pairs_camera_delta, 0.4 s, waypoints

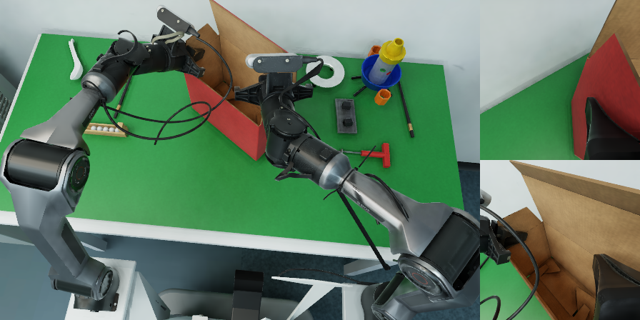R 58 -169 718, -7 -64 76, 100 -6 4, 0. L -96 -249 831, 55 -31 78, 74 61 -28, 3. Camera 861, 0 -38 -93

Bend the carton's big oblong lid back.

R: position x=-7 y=-11 z=-1 rotation rx=+2.5 ry=+0.8 rz=+1.3 | L: position x=-1 y=-4 z=-2 rotation rx=+1.0 ry=-0.3 rz=-0.6 grip=-3
